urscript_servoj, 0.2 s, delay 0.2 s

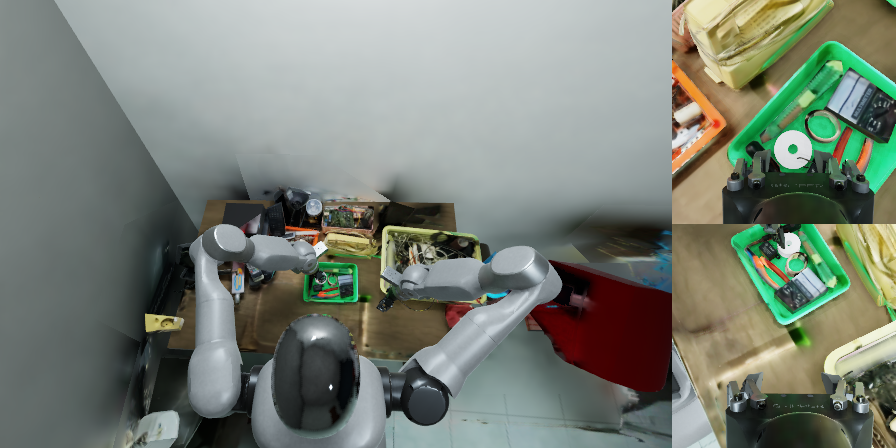R joints -126 -49 47 118 90 -21 1, 360 -212 153, 14 22 -96, 85 -52 0, 71. L joints -23 -76 111 -80 -116 26 -8, 499 25 45, 17 -19 -97, -77 -64 -1, 53. Camera -91 -21 1475, 51 -1 -86, 0 -100 2
servoj([-2.1942, -0.8469, 0.8151, 2.0573, 1.5729, -0.3585, 0.0088]) # right
rq_move(77) # right
servoj([-0.4065, -1.3220, 1.9358, -1.3960, -2.0183, 0.4618, -0.1417]) # left
rq_move(122) # left

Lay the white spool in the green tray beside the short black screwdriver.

rq_move(76) # right
servoj([-0.5869, -1.1739, 1.9209, -1.6685, -2.1401, 0.4810, -0.2844]) # left
rq_move(76) # left
